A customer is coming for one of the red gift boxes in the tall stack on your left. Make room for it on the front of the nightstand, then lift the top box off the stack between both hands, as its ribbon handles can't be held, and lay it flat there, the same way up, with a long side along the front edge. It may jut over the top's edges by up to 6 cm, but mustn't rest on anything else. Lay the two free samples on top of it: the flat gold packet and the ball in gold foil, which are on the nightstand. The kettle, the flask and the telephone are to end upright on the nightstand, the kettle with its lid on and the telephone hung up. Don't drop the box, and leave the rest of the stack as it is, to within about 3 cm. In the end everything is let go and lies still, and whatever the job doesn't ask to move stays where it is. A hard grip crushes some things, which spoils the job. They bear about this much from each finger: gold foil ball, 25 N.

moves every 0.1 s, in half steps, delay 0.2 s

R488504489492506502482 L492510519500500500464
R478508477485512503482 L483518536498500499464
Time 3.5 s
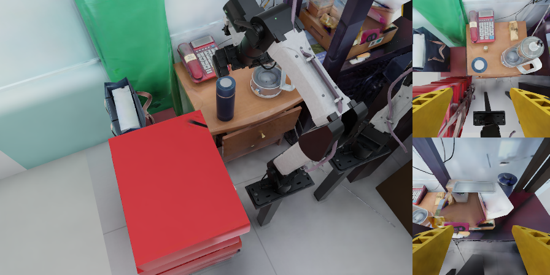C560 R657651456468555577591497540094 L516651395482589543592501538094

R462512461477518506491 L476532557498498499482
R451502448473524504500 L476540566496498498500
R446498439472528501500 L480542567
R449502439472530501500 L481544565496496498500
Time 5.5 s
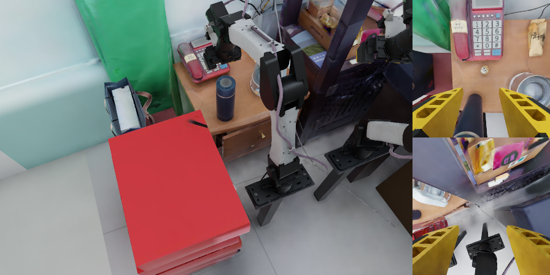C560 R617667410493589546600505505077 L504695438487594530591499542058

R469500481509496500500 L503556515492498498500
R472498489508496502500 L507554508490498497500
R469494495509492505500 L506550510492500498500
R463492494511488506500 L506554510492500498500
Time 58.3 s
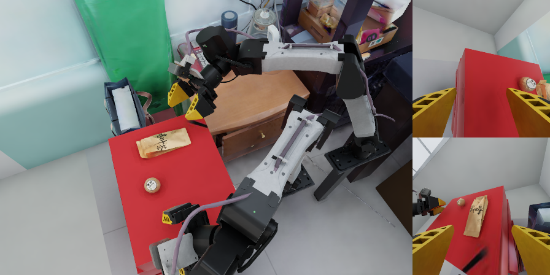C560 R477654357433528432444542572094 L477664278427567513472454584082

R491506495 L510488494
R491506495 L510486494
R491506495 L510484494
R491504495 L509484496
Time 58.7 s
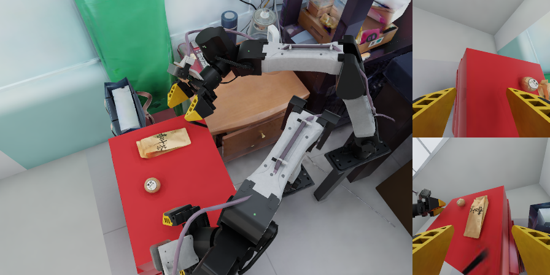C560 R477654357432528432445542572094 L477664277427567513472454584082

R493498496 L506486501
R496490498 L504486502
R500488500 L504488505
R500492500 L503490504
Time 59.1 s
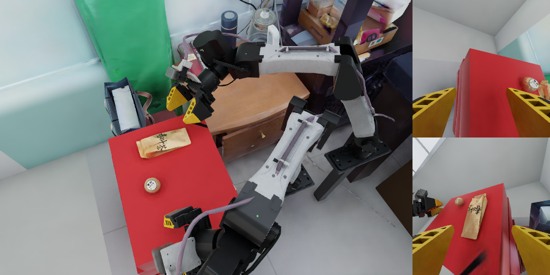C560 R476656356433529432445543572094 L477664277426566512471453584082

R500496500 L502494501
hold
hold
hold
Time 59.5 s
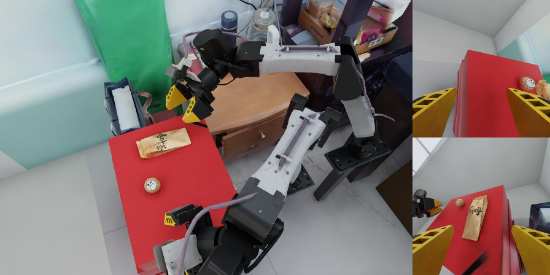C560 R476655356433528432445543572094 L478662277425566511472454584082

hold
R505518503502488501500 L500508504501500503512
R508534506504480502500 L498514508500502504512
R511548508504472505500 L500518513499502506506
R511538506504478505500 L501510512
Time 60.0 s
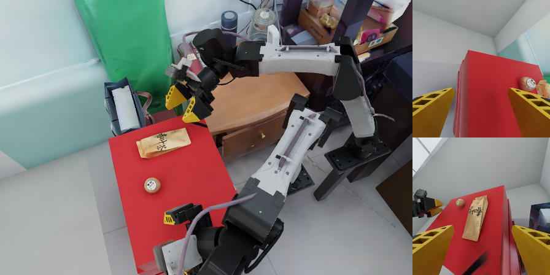C560 R476656355435529430443542570094 L478664277425565511473454585093

R512528507503482506500 L500510516500504504500
R514516503502486508500 L499512515498508504500
R513514500501486507500 L499516515499510502500
R512522502500488504500 L497516514496510503500
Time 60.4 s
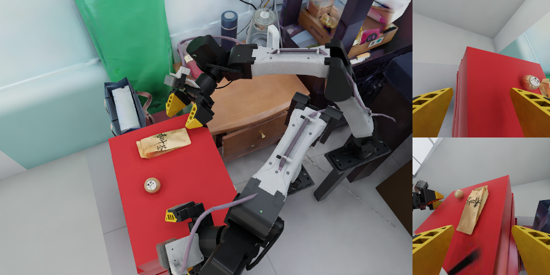C560 R477662355441530425437541566094 L478666279423563511474454585093

R512528502499488502500 L497514514496510503500
R512528504500492500500 L498510512496508503500
R512530504498492499500 L499506515494510503500
R512532502497492496500 L498506517494512503500
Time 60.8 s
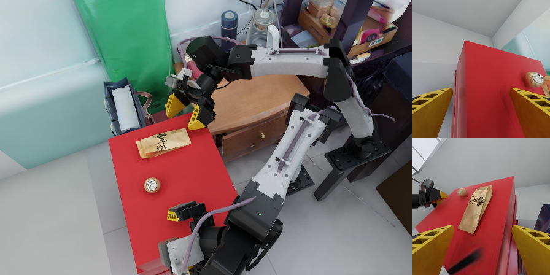C560 R478663354443529423433538564094 L478669280423563513477453585093

R513532500497494496500 L498504517494512503500
R511532501498494495500 L498502512494510503500
R511532501497496494500 L499502511495508502500
R510528503496496495500 L498500508495506502500
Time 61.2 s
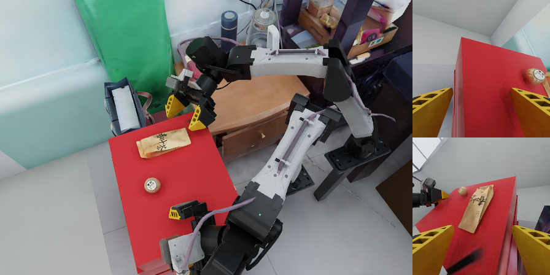C560 R478663354444528422431537563094 L478669281423562515480454586093

R510528503496496495500 L498500508497506501500
R512528502497496494500 L498500508
R512526502497496494500 L496500507
R510520503498496495500 L497500505
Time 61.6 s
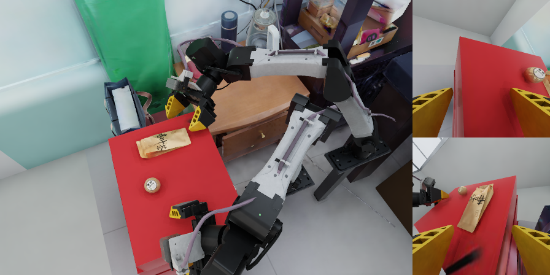C560 R478664353444528422431537562094 L478669281423562515481455587093

R506512506 L497500505
R502508505 L497500505
R500504504 L498500504
hold
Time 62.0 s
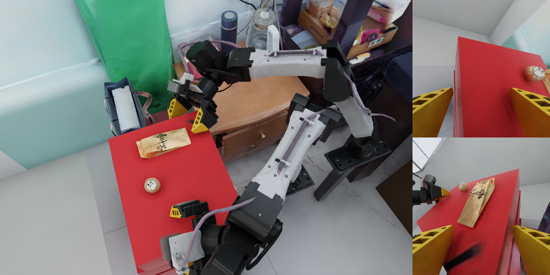C560 R480666354446529421431539561094 L478669281423562516482456588093

hold
hold
hold
R500486500499496502500 L497498501
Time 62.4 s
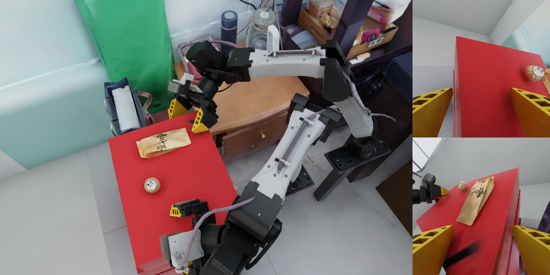C560 R480667354447529420431539561094 L478669282423562516483456588093

R503478499501490503500
R500468500501488507500
R498466499504490514500 L500496500
R498472495504494514500 L499494502
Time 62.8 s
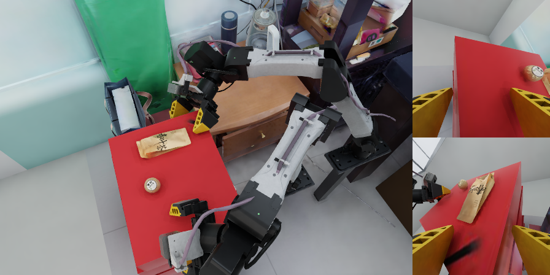C560 R481667354451530419431543558094 L478669282423562516483456588093

R501480489503496511500 L496494507
R503486486501498507500 L496492512
R505484482501498507500 L496490512
R509484480 L495486513
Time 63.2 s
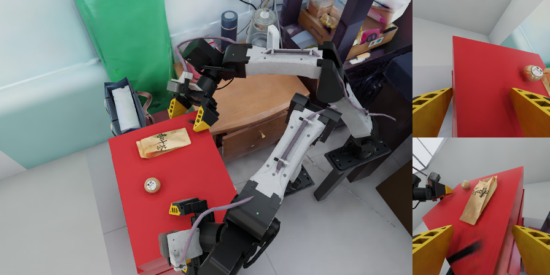C560 R480666354451529418428539557094 L477669283424562517483455588094

R509474482 L497486514
R509468482 L497486514
R509468484 L498486512
R509468482 L498486512
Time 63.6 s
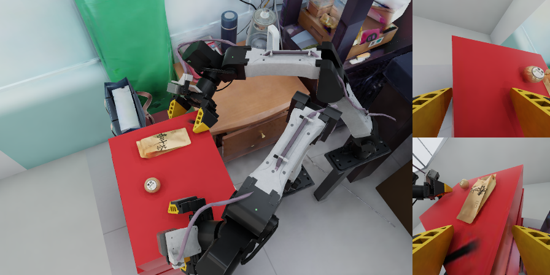C560 R480668354451529418428540557094 L477669283424564515481457588094

R509466482 L498486512
R509466484 L498486512
R508466486 L496488512
R508470489 L496492512
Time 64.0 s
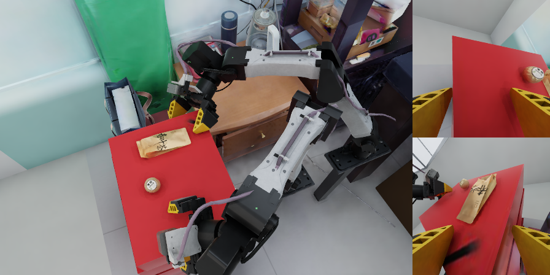C560 R480667353451529418428540557094 L477669283424564515481457588094

R507476488 L497494510
R506484489 L497494510
R504490488 L498496508
R504492488 L496496507
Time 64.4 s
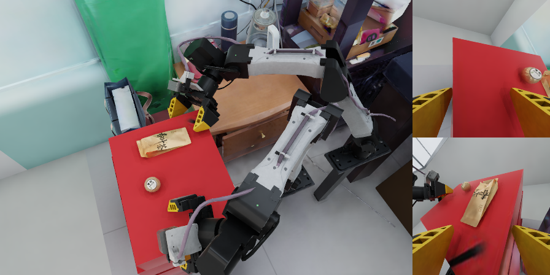C560 R481665353449530419429538559094 L477668284424563514480457588094

R504492488 L496496507
R504492488 L496496507
R503492490 L496496507
R503494490 L498496508
R503494490 L499496506
R503494490 L496496507
R503494490 L496496507
R503494490 L497496505
R516482466492486502500 L496492520507506508500
R527468442486474506500 L494488533511512513500
R537456431484468509500 L491478543514516517500
R546442423483464514500 L486468551516522520500
R555442432486466517500 L484466555515526519500
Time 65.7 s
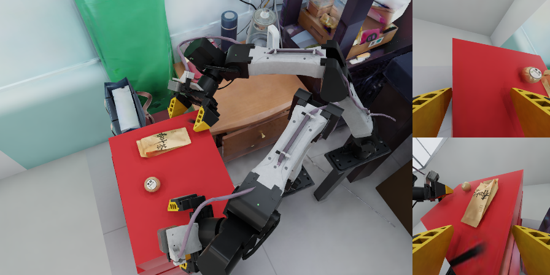C560 R481665353449530419429538559095 L477668284423563514481458589095

R563442443488468518500 L481464556513530518500
R576442452489468524500 L477460567512536520500
R579442458492466528500 L473456576514540521500
R585442469493462530500 L468448589514546521500
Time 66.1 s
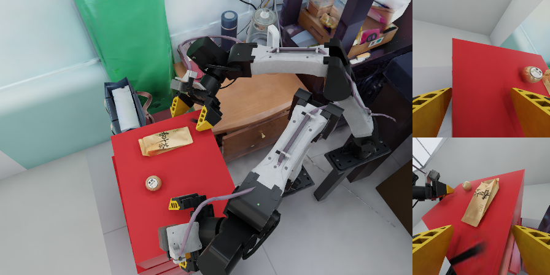C560 R484664355448530420429537560095 L477668285424563516484459590095

R588440472493458535500 L470444598514548521500
R586434476488464535500 L472436607515548522500
R582424474486472534500 L476432612517546523500
R583414472485480528500 L480428617520544522500
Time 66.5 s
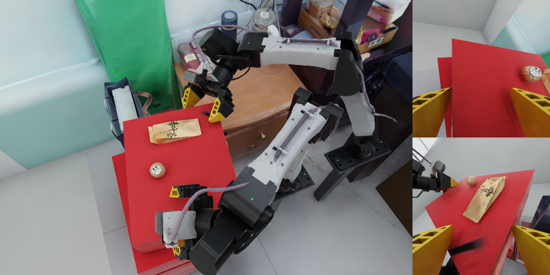C560 R492664362448532421427532561095 L475666294427563526498460591095

R581406471484482525500 L486424619521542520500
R579410475481484522500 L492418621521542520500
R574422476482484517500 L497414623520540522500
R571434477480486512500 L502410624518538521500
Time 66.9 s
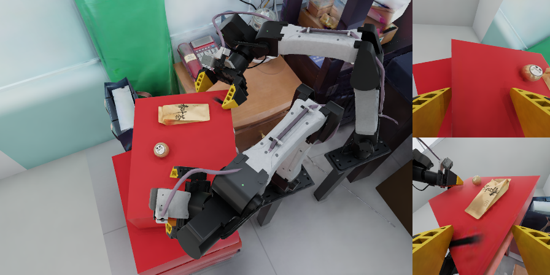C560 R501656370439530427431524568095 L474662305432564537510458590095

R568440480481486510500 L509406623518538521500
R567444481480488507500 L515400624517538523500
R567444481482490508500 L518400623517536523500
R567450481483490507500 L521402625517538523500
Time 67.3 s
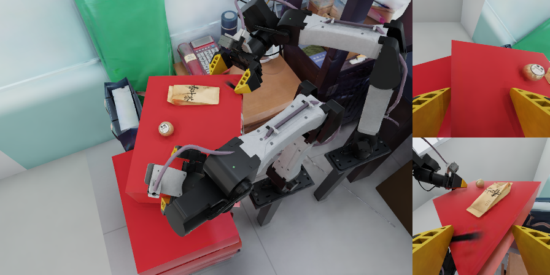C560 R509649378431528434437522575095 L473658317438563547522457587095

R566452483483492507500 L526402625520538522500
R563458484485494508500 L530404625521538520500
R562462486485496508500 L535406625522538519500
R559466487485496508500 L538408627522540519500
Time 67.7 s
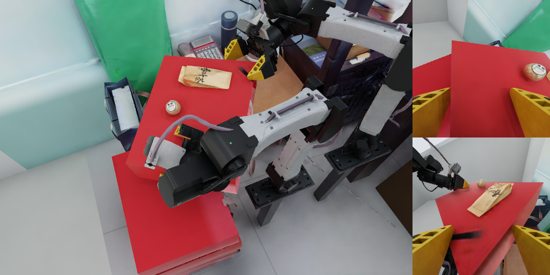C560 R519643384423527442446523581095 L473653329444563554534458584095

R559468488487498507500 L543410627523540517500
R557474487487498507500 L546412625524540515500
R557478487487500507500 L552416623525540513500
R555486486487500507500 L555422621526540511500
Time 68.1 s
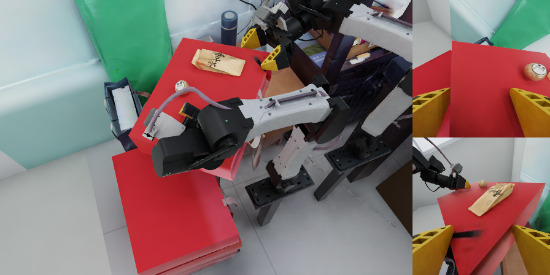C560 R528639390416527453458522588095 L474649343453563562547458578095

R551492489487502507500 L560426621527540510500
R549498490490504506500 L564432618527540510500
R547504489490504506500 L565436616528540508500
R542512489490504506500 L568442614528540506500
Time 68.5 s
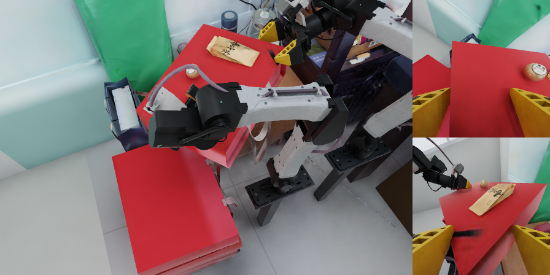C560 R538637393410526466471522593095 L477648356463562569559458569095

R540518492488504505500 L571454613529542502500
R536526492489504503500 L574468608527542496500
R533530493489504503500 L575474606524542493500
R531534494491504504500 L575480602524542490500
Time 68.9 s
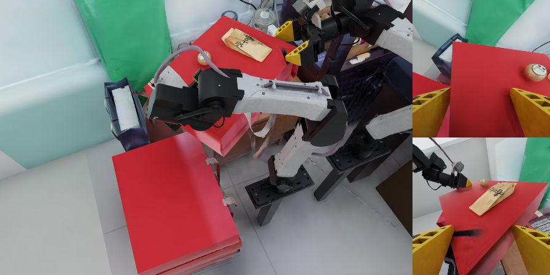C560 R546640396406526480485522596095 L480648369473562574570460559095

R528538495493502505500 L575486602525542488500
R524542493494502503500 L572496598525542484500
R520546493494500503500 L571502595522542480500
R517548493494500503500 L571510592521542477500
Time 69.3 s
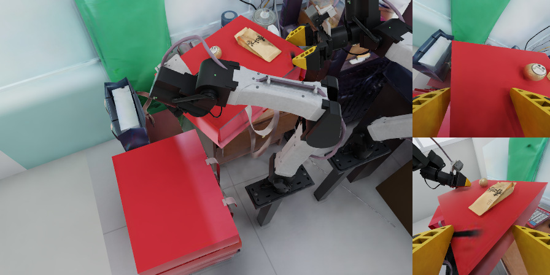C560 R553646399404526493499523597095 L484653380483564575578462550095

R515550492495498504500 L568516593522542476500
R511554492495496504500 L567524591521540473500
R509556491495496504500 L569526587521540473500
R506556492495496504500 L568528584521538473500
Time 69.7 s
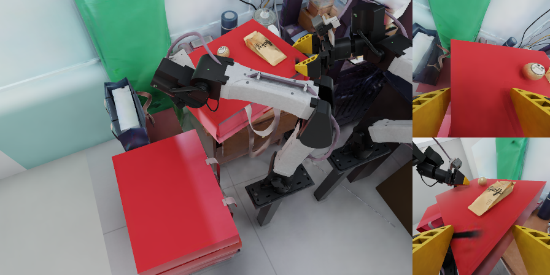C560 R557654401404527505511522597095 L487660390495566575583461540095

R505558491494496506500 L567532582520538472500
R501558494494494506500 L567534579520536472500
R499560493494494503500 L568540575518536471500
R495562493494494503500 L568544573516534470500
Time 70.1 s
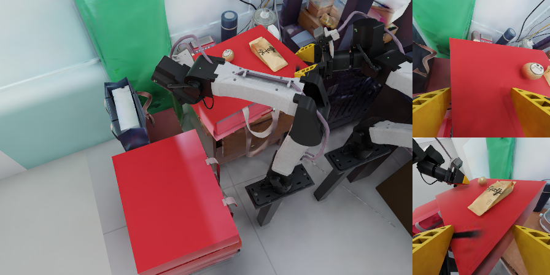C560 R560664403405527513519522596095 L488670399504567574586460532095

R495562493495494504500 L567546570516534470500
R489562494497492505500 L568548568516532470500
R487562495497492505500 L567552566516530470500
R484564496496492503500 L566554563516530470500
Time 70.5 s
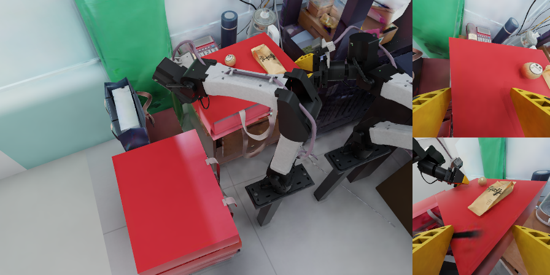C560 R561675406406526520526522594095 L489681406511568572587459525095

R480564494495490502500 L565550557514528469500
R481550490493488501500 L565536548514526469500
R480540487495486502500 L565528544514524469500
R478532486496486503500 L564520541516522470500
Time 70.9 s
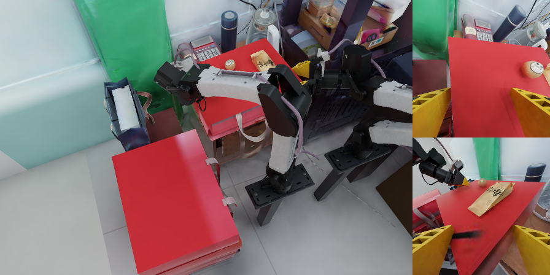C560 R560685409407526525531522593095 L489691411516569571588458521095

R478530486498484504500 L564520541516522470500
R479528484496484503500 L566520538515522467500
R483518482496484503500 L570512535515522467500
R481514481496482503500 L571508533514522469500
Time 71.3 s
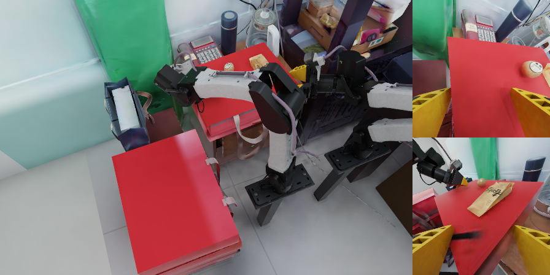C560 R559690410407526527532522592095 L488696414516569571589458520095

R481512481500482504500 L569506532516522470500
R478514481500482504500 L568508534516522470500
R479514480499482502500 L568512534514522469500
R479514480499482502500 L570514535515522467500
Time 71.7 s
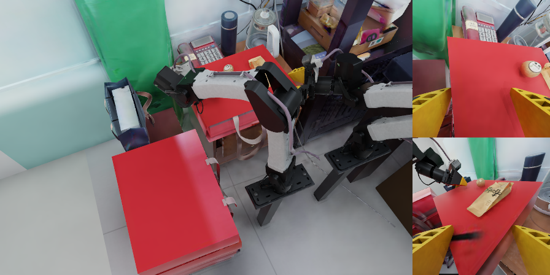C560 R559692411407526528534522592095 L487698414517569570589458520095

R480508478501480503500 L571508533515522467500
R481502476500480504500 L572500530516520470500
R481498476500480504500 L572496530516520470500
R481496476500480504500 L572494530516520470500
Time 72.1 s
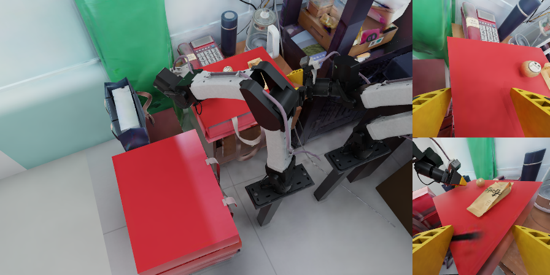C560 R558694411408527528535523591095 L487700415518569570589458519095

R483496477500480504500 L572492530516520470500
R484494475502478505500 L573492528516520470500
R482494474502478505500 L573492528516520470500
R482494474502478505500 L572492527516520470500
R491518475502478505500 L574498535516520470500
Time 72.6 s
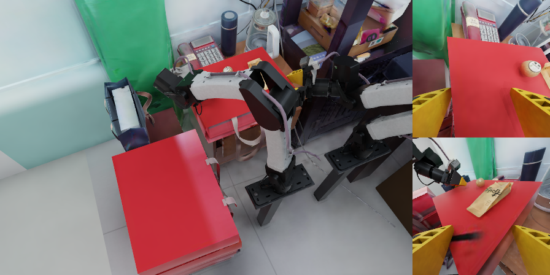C560 R558695411408527529535523591095 L487701415518569570589458519095

R499542472502478505500 L575504542516520470500
R496552473499478502500 L575518547515520467500
R492552477496478500500 L572532543513520464500
R488536484499480502500 L566538538510518465500
